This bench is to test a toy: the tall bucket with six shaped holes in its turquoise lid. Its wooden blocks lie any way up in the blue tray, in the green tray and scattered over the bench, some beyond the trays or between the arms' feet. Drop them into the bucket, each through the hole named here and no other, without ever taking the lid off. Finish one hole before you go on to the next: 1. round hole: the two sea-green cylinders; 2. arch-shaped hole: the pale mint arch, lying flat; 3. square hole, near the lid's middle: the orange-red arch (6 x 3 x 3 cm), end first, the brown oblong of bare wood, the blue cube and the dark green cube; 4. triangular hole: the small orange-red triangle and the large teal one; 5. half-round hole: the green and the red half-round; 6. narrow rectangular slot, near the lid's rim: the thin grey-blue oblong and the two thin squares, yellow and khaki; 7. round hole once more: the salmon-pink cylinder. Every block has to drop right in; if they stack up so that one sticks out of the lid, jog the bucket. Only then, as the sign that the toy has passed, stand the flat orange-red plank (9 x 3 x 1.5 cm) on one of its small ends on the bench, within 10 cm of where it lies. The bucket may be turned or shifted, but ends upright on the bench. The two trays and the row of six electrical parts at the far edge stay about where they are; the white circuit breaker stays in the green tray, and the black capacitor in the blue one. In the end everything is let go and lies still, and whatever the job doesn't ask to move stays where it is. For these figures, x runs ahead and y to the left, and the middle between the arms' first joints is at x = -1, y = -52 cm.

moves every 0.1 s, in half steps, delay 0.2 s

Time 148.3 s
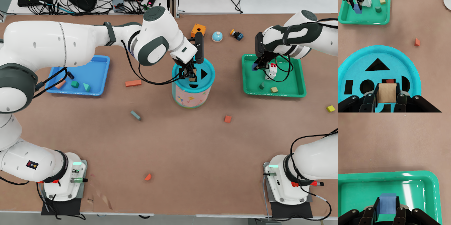C569 R612736410480598502511500599030e630597316 L524694374542591497494499400030e397601318

L516504498
L512504500
L506502501
L503498505
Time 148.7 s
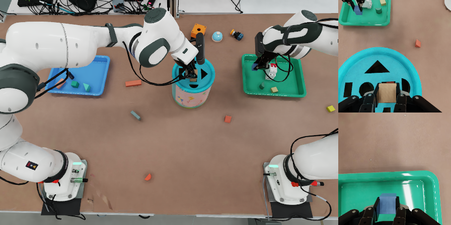C569 R612736410480598502511500599030e630597316 L526695373543590497495500400030e398602318

L501496504
L499496504
hold
hold
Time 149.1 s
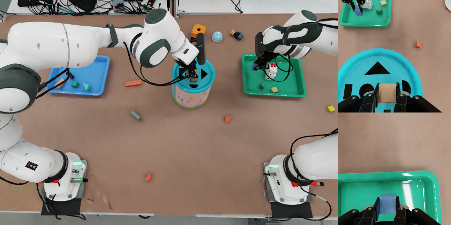C569 R612736410480598502511500599030e630597316 L526695374543590498495500400030e398602318

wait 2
L496500499
L494500501500498502490
L494500503
L494500503500496502490
L494500501
L496500499
